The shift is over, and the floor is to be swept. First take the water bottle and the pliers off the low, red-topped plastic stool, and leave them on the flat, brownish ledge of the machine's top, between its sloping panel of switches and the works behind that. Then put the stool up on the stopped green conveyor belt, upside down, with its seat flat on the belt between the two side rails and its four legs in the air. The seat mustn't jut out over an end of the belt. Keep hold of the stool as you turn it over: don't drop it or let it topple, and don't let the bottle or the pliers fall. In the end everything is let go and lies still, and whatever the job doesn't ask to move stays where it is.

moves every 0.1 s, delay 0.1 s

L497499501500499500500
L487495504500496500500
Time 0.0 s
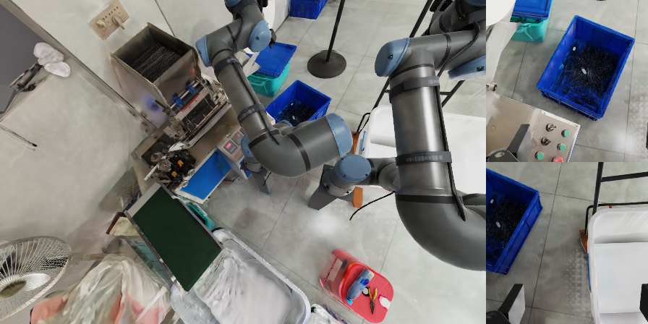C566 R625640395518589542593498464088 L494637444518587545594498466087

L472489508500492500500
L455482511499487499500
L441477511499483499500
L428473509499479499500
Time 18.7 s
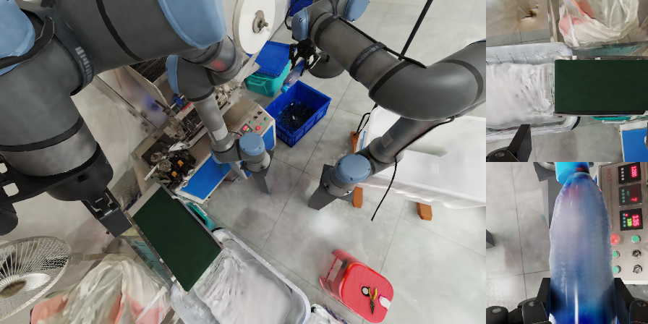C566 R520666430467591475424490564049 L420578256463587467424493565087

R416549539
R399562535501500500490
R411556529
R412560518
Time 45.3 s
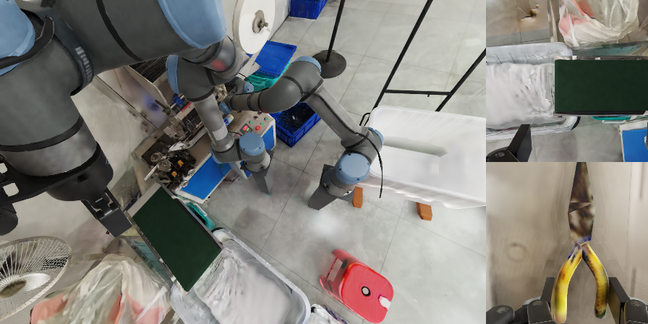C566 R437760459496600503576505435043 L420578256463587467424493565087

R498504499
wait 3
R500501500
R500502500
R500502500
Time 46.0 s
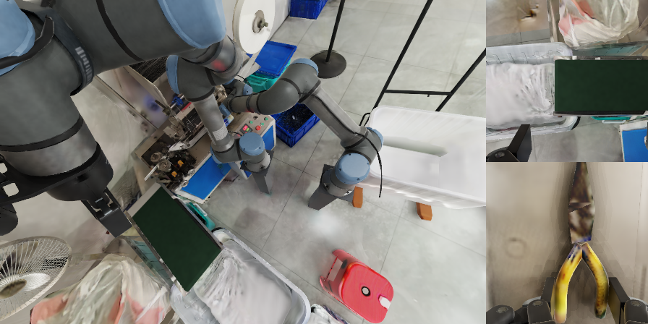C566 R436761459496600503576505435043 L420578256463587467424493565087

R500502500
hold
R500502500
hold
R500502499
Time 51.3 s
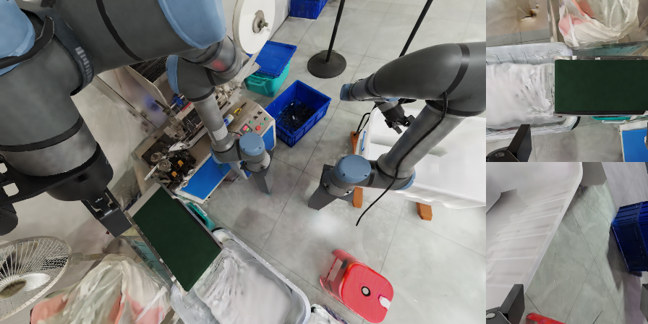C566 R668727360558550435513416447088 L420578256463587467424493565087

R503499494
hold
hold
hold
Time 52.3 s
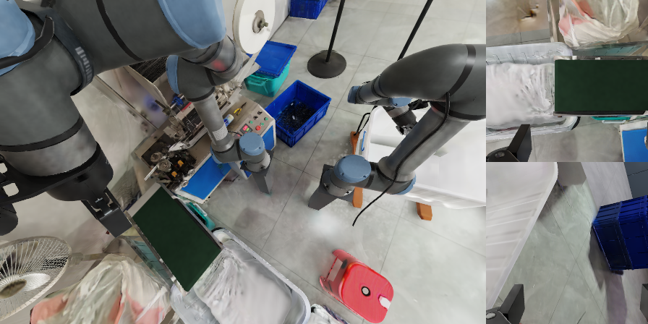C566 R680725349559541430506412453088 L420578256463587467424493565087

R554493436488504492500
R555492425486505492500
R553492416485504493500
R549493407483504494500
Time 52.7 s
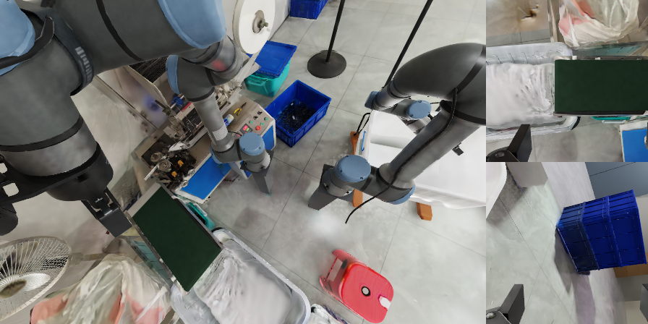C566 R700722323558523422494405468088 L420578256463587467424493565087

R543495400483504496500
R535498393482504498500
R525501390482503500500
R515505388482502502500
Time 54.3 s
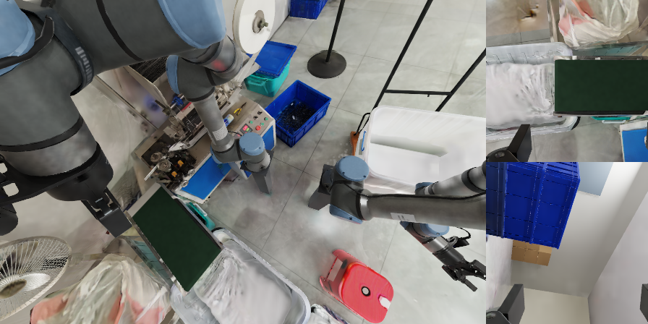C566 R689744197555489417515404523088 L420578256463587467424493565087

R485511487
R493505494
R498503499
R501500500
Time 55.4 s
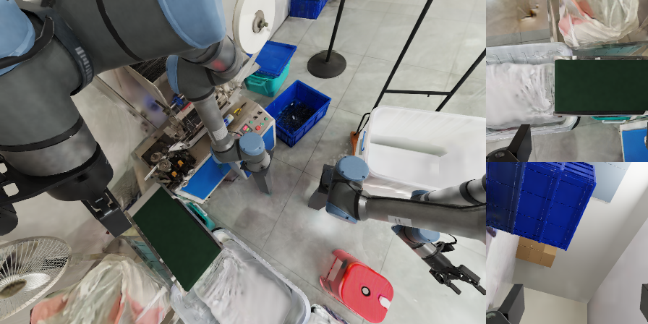C566 R687761194557496418528407524088 L420578256463587467424493565087

R498608514497498527500
R489621518497497530500
R479628523497496531500
R466631526497495532500
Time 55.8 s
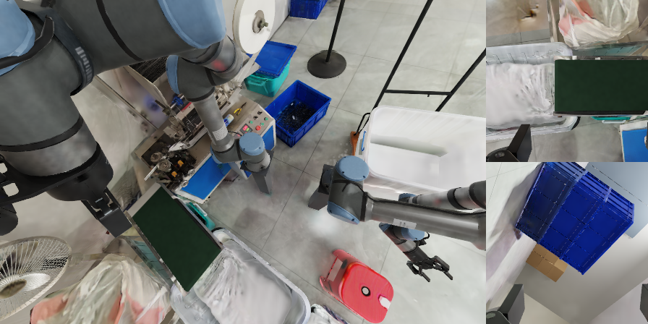C566 R684803200558513420558424529088 L420578256463587467424493565087

R455628528496494532500
R446622529496493532500
R441609529496493529500
R440594528497494526500
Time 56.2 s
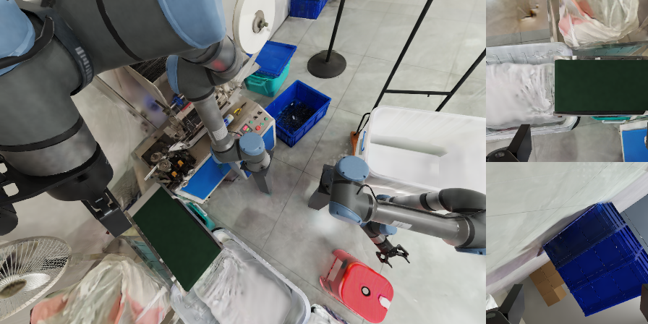C566 R666848210556532423580454539088 L420578256463587467424493565087

R444576524498495521500
R455557518498495517500
R470534511499497510500
R487515505499498505500
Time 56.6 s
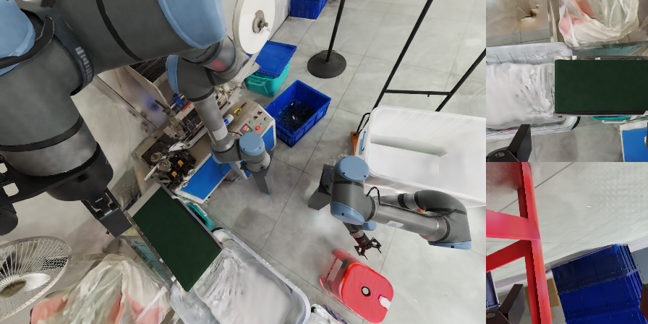C566 R649870217552541425585474545088 L420578256463587467424493565087

R496504501
hold
hold
hold
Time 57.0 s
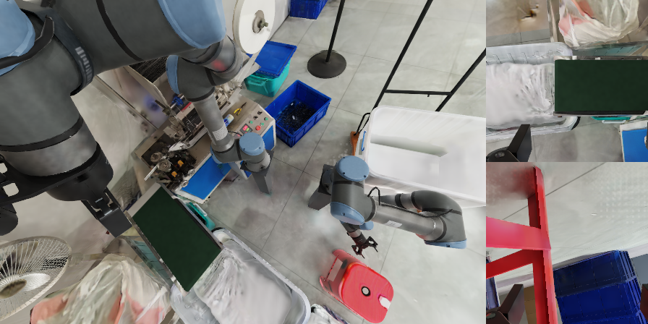C566 R648871217552542425586475545088 L420578256463587467424493565087

hold
R504501492497502499500
R513503471489505497500
R520503444479511496500
R518501425472517496500
R510498421472522497500
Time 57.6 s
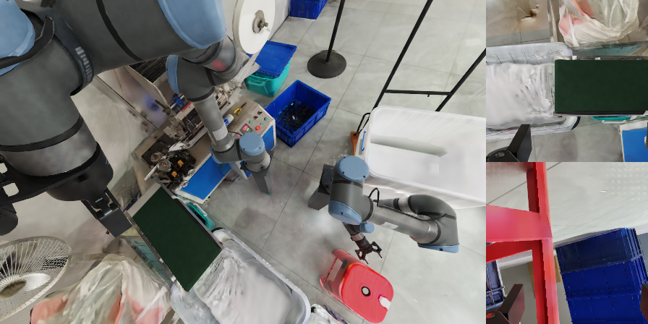C566 R654872201544521413590480540088 L420578256463587467424493565087

R499496432477522498500
R495496454485516499500
R495498480493508500500
R498500495
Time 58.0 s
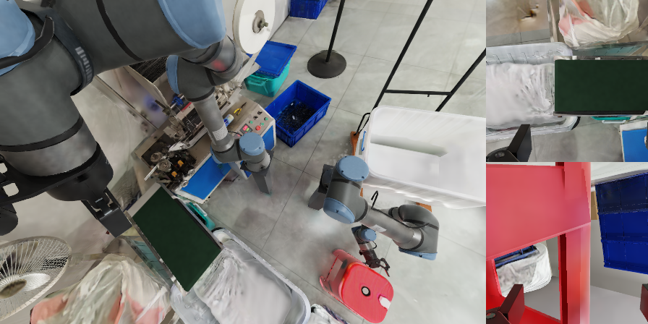C566 R654871182524500403596485524088 L420578256463587467424493565087

hold
hold
hold
hold
R500500501501500500460
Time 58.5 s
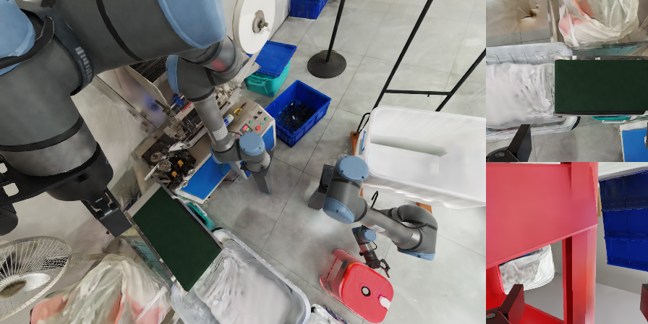C566 R654871182524500403596486523088 L420578256463587467424493565087

R500499501500500500460
R500499500500500500460
R502498499500500500460
R500500500501500500460
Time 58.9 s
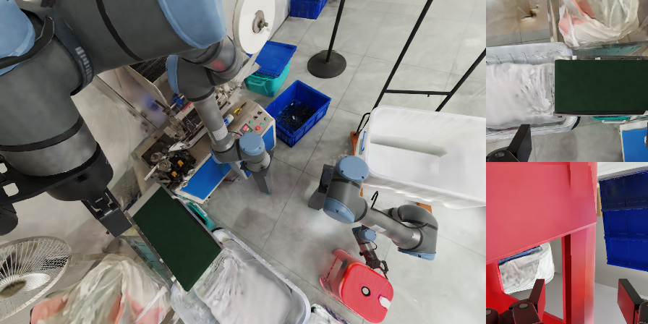C566 R654871182524500403596486524047 L420578256463587467424493565087

R500499500500500500460
R500499500500500500462
R500499500500500500476
R500500500500500500480
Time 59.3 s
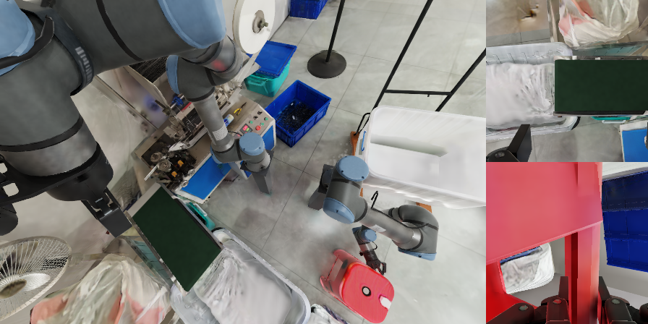C566 R654871182524500403596486523021 L420578256463587467424493565087

R500499500500500500479
R506477503500500500479
R511456507
R517438508
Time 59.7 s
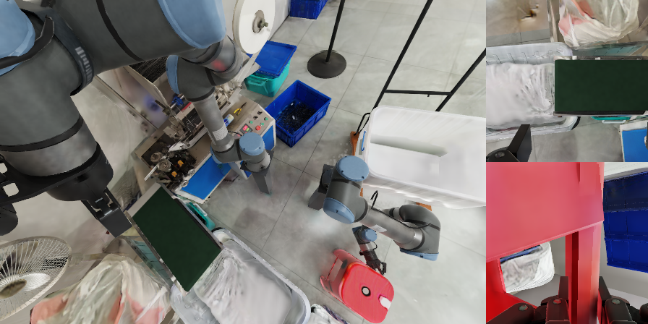C566 R655864183524501403596486523022 L420578256463587467424493565087

R518438508499500501490
R517438507499500504490
R517438507498501506490
R516437505498502510490
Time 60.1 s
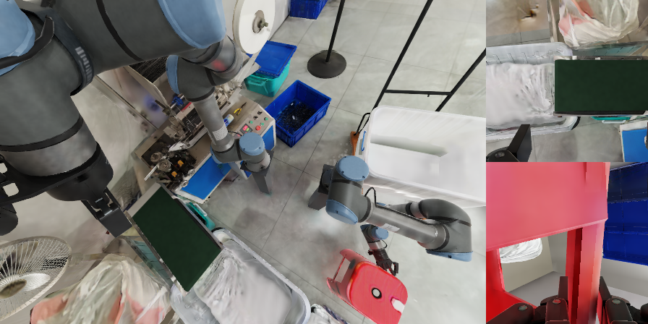C566 R661841186523500403597490523022 L420578256463587467424493565087

R515437505497502514490
R512441502496502518490
R509446501496503520490
R505452500496503521490
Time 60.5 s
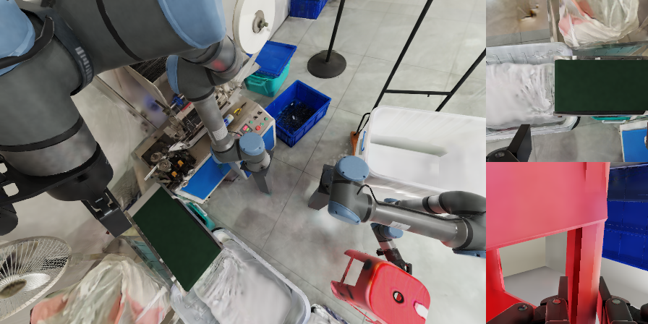C566 R665820187520500402597511520022 L420578256463587467424493565087

R503455500496503522490
R498458498496503522490
R496459497497503522490
R491461497497503521490
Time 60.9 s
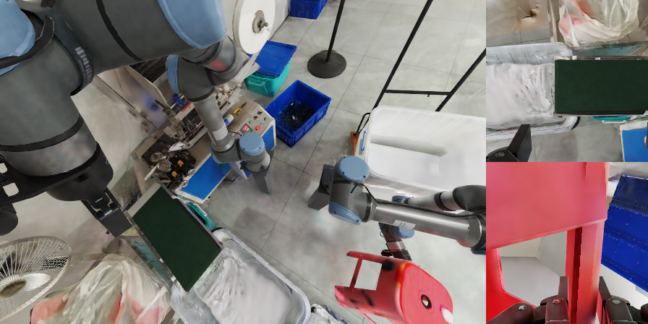C566 R665804187516500401591538515022 L420578256463587467424493565087

R487462496497504521490
R482463495497504521490
R479464494498504522490
R472464495498503522490
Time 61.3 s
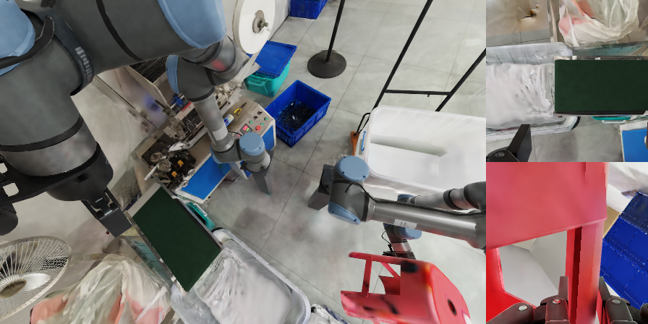C566 R659791185512500401578562509022 L420578256463587467424493565087

R469464495498503522490
R462462495498503521490
R460462494498503521490
R454461495499503521490
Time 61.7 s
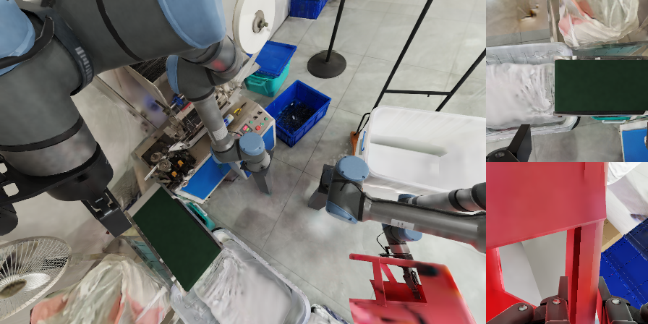C566 R646777183508500400559581505022 L420578256463587467424493565087

R452461495499503520490
R448461496499503519490
R448463497499503518490
R447464498500502517490
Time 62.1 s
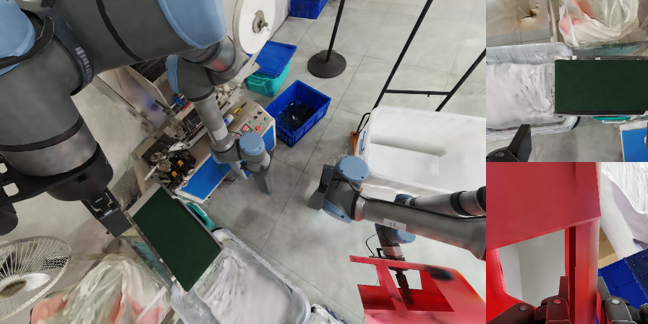C566 R628763181504500400536593502021 L420578256463587467424493565087

R447464498500502515490
R446464498500502514490
R447464499499502514490
R447464499500502513490
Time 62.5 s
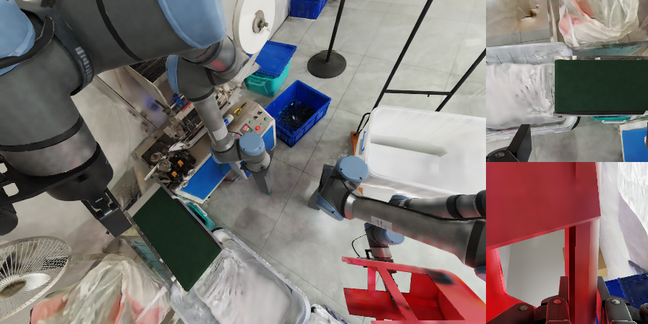C566 R608750180502500400518598501021 L420578256463587467424493565087

R446465500500502513490
R446465500500502512490
R446466501500502512490
R446465500500502511490
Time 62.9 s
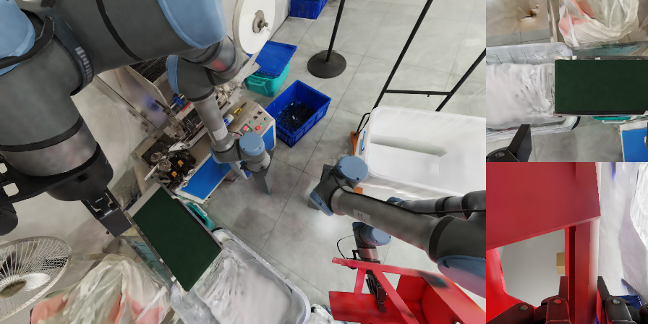C566 R588738180499500400502600500021 L420578256463587467424493565087

R446465501500502510490
R446464501500501510490
R446465502500501510490
R445464502500501510490
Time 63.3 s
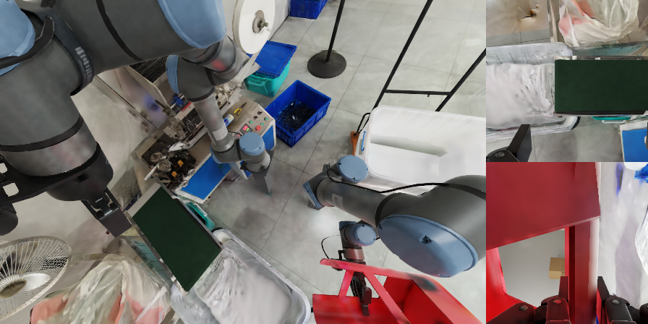C566 R568725180498500400489599501021 L420578256463587467424493565087

R446464502500502509490
R446463501500502509490
R447464502500502509490
R446464502500501509490
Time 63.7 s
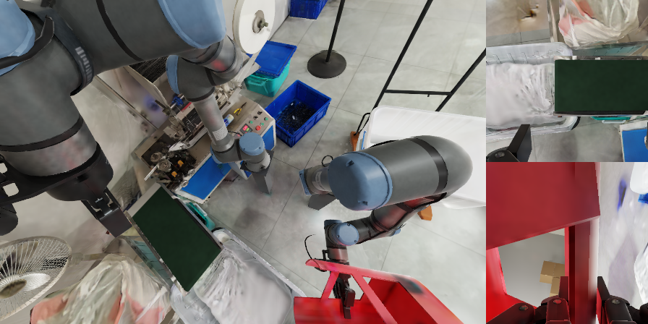C566 R549713181495501400477597502021 L420578256463587467424493565087

R446464503500501508490
R465476501500501505490
R486489500
R501499499
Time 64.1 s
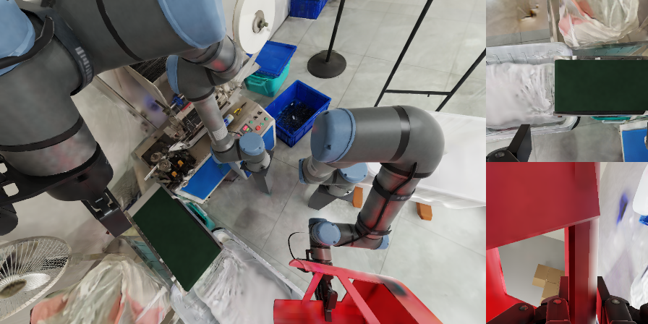C566 R535704181494501400470595502021 L420578256463587467424493565087

hold
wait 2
R494498497500501501490
R478499491500505504490
R452500482501511509490
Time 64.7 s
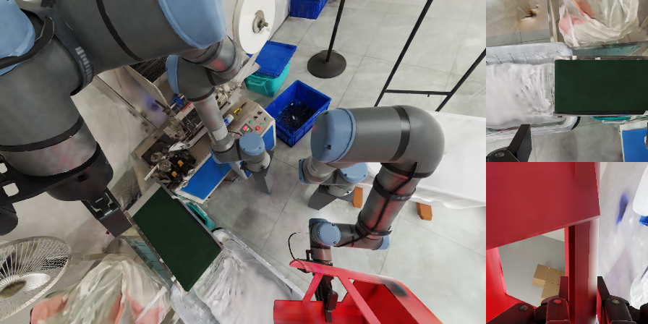C566 R533703180492500400469595502021 L420578256463587467424493565087

R423503476502517513490
R395504475503522517490
R371509482506527520490
R349513494509531522490
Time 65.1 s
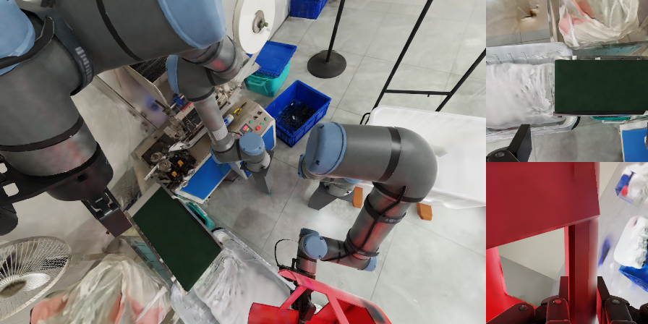C566 R498705171467499406453587516021 L420578256463587467424493565087

R399511501507521514490
R388514514508522514490
R367520530512525516490
R379517529510523514478
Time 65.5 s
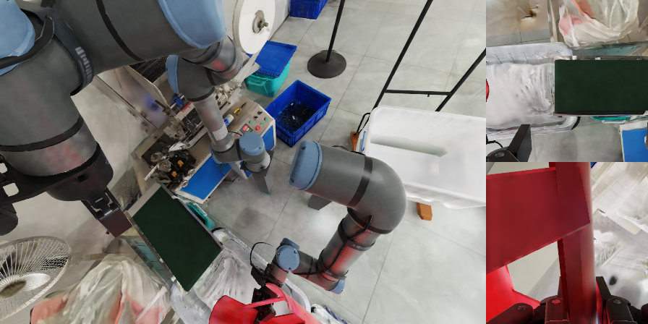C566 R451710174439498421444572542023 L420578256463587467424493565087

R382521545512523512477
R369526566515527513477
R382524562514524511490
R394527573515523509490
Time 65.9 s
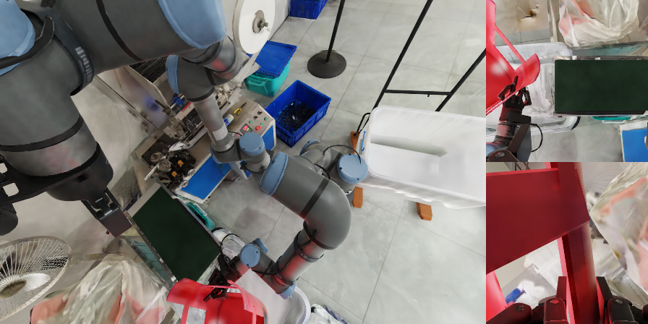C566 R404718194417498444452553570025 L420578256463587467424493565087

R391531593517525509490
R404527585514523508490
R421528588514520505490
R424529597515520504490
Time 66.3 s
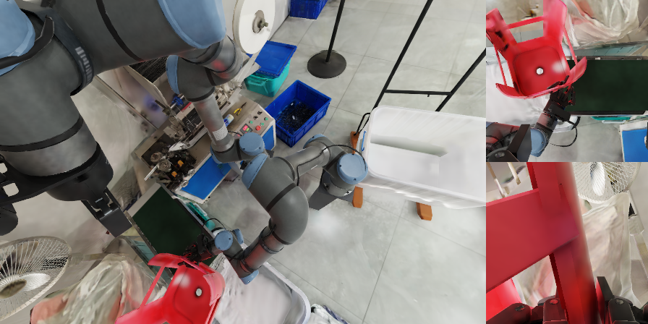C566 R374726219406497465467537587026 L420578256463587467424493565087

R433526589513518504474
R451524580511516502476
R459522576510514501476
R453525590512517501475
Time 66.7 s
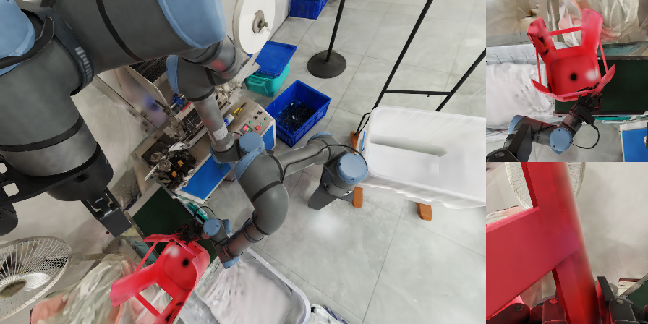C566 R349736254401497489488520597025 L420578256463587467424493565087

R474517556508510500476
R490508523504504500476
R498504506501501500476
R500502500
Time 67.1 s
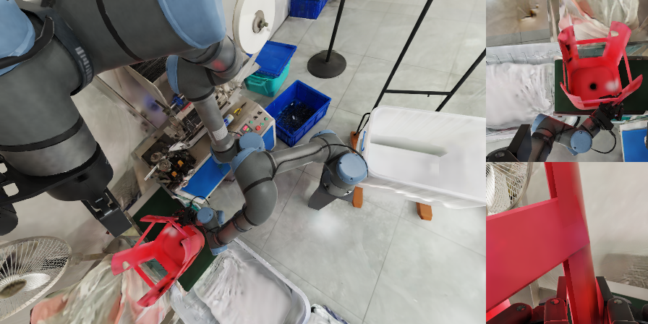C566 R342739267400497497496513599024 L420578256463587467424493565087

hold
hold
hold
R499512502495502499490
R499531505486505499490
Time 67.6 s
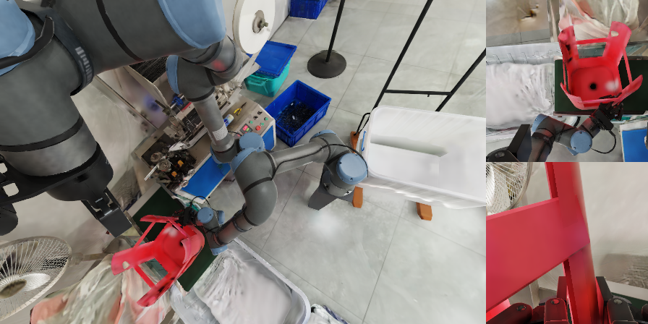C566 R342740268400497498497514599024 L420578256463587467424493565087

R499538506482507499490
R499524503488505500490
R499507501497502500490
hold
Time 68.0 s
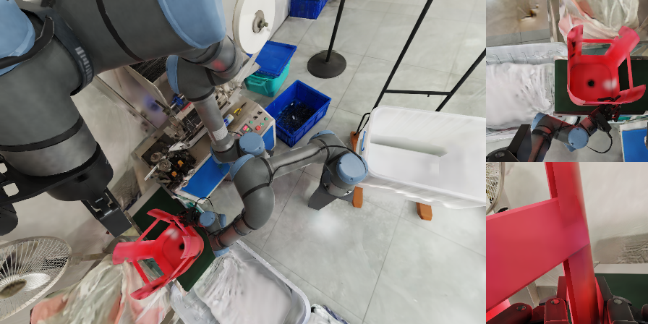C566 R341750269400498505504529596024 L420578256463587467424493565087

hold
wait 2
R500501500
R500502500
R500502500
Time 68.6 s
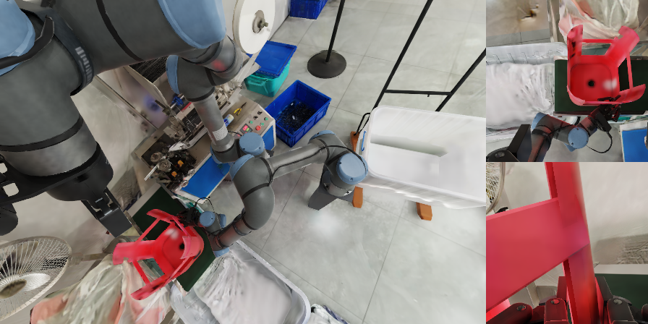C566 R342750269400498504504529596024 L420578256463587467424493565087

R500502500
R500502500
R500502500
R500502500
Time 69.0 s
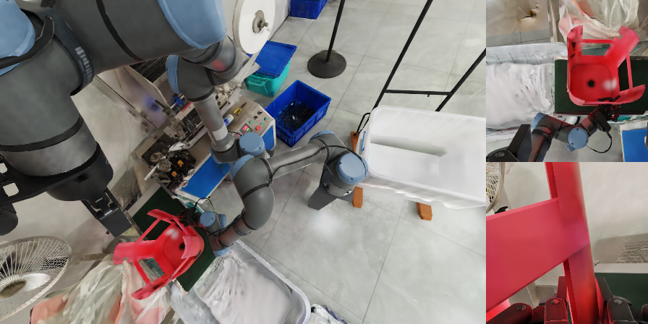C566 R342751269400498504504529596024 L420578256463587467424493565087

R500503500
R500503500
R500503500
R500500500
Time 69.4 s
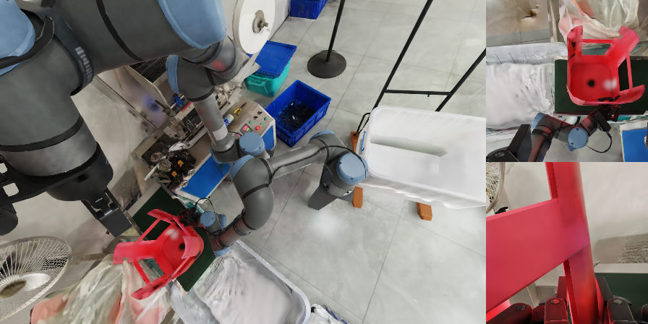C566 R341751269400498504504529596024 L420578256463587467424493565087

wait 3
R500500500500500500540
R500500500500500500540
R500500500500500500540
R500500500500500500535
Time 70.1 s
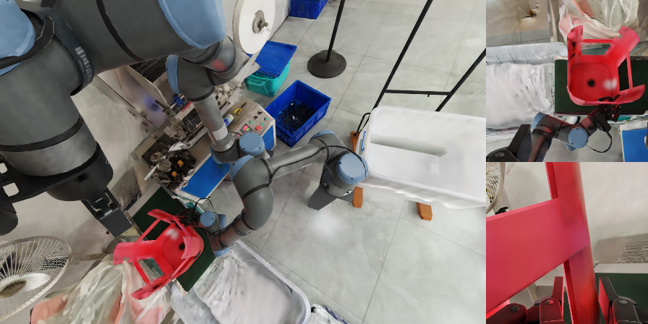C566 R341751269400498504504529596042 L420578256463587467424493565087

R500500500500500500524
R500499500500500500512
hold
hold
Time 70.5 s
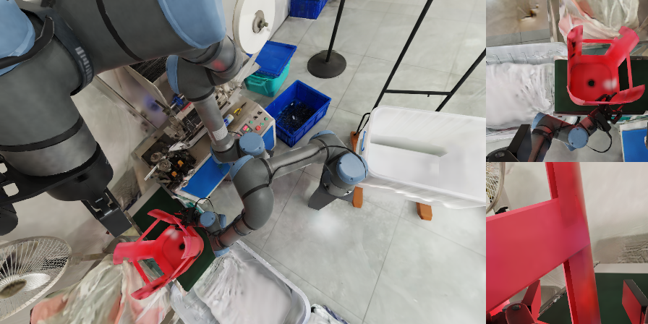C566 R341751269400498504504529596065 L420578256463587467424493565087

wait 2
R506500499
R520502495
R540504490
R557505488
R570504490
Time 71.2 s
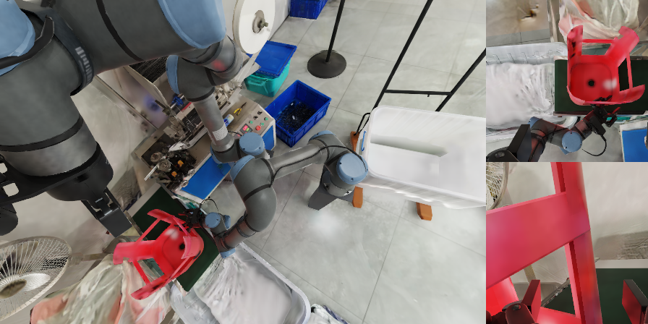C566 R353753267400498504504529596065 L420578256463587467424493565087

R574502495
R571498500
R559497503
R540497503
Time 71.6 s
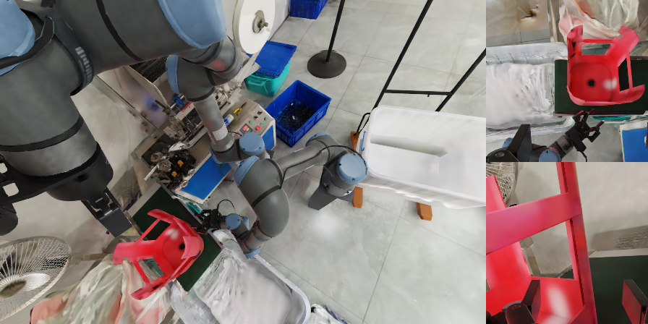C566 R379753267400498504504529596065 L420578256463587467424493565087

R518499501
R504499501
hold
hold
